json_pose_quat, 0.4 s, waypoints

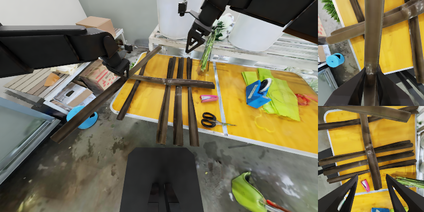R 641 -112 250, 11 28 -95, 93 -36 0, 65. L 570 194 144, 15 -9 -98, -52 -85 0, 25. Base. Camera 217 23 456, 50 0 -86, 0 -100 0
{"right": {"position": [0.641, -0.112, 0.250], "rotation": [0.087, -0.814, -0.560, -0.128], "gripper": 0.065}, "left": {"position": [0.570, 0.194, 0.144], "rotation": [0.024, 0.959, -0.268, 0.084], "gripper": 0.025}, "base": [0.000, 0.000, 0.000]}

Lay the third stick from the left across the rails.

{"right": {"gripper": 0.067}, "left": {"position": [0.551, 0.140, 0.130], "rotation": [0.043, 0.873, -0.480, 0.078], "gripper": 0.000}}
